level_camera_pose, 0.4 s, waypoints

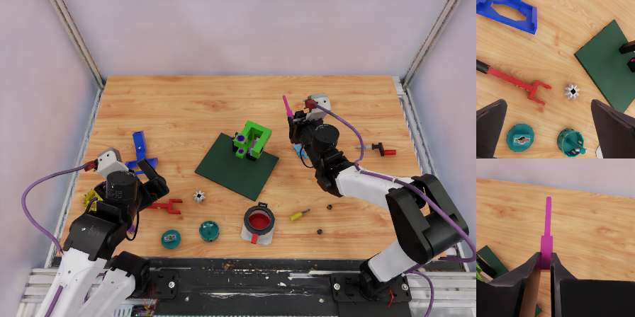R 142 763 595, -28 9 96, 96 8 27, 12. L -247 765 380, -7 57 82, 87 -37 33, 88. Camera 954, -2 86 52, 100 2 0
R536691399472509596596508527012 L438691345493557582587463533088

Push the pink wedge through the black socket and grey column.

R533713392430520568568491573000
